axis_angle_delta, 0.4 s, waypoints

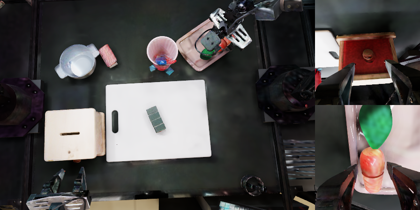R 197 -268 29, -2 -2 -100, 80 60 -3, 47. L -218 237 95, 58 2 -82, -3 100 0, 48. Camera -134 -23 712, 17 0 -99, -5 -100 -1

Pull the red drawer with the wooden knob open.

right position: 0.0 0.0 2.4; rotation: 0.86 -0.36 -0.37 0.5; gripper: 4.7
left position: 1.2 0.0 -1.5; rotation: -0.16 -0.80 -0.58 0.1; gripper: 4.8
